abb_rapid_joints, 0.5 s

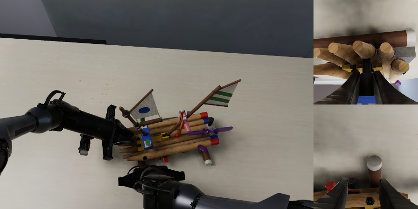R joints 75 103 -53 -33 32 -96, 198 9 63, 39 13 -91, -19 98 6, 35. L joints -15 102 -49 -75 53 -52, 300 86 71, 11 -75 -65, 99 14 0, 16. Camera -8 -31 734, 55 6 -83, 10 -99 0
T_ROB_R: MoveAbsJ [74.8,103.0,-52.8,-32.8,32.3,-96.2], vmax, fine, tool0;
T_ROB_R: g_MoveTo 35.4;
T_ROB_L: MoveAbsJ [-14.8,102.5,-48.8,-75.1,52.7,-51.7], vmax, fine, tool0;
T_ROB_L: g_MoveTo 15.7;

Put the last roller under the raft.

T_ROB_R: MoveAbsJ [70.6,90.7,-37.4,-49.7,21.9,-46.8], vmax, fine, tool0;
T_ROB_R: g_MoveTo 35.6;
T_ROB_L: g_MoveTo 0.0;
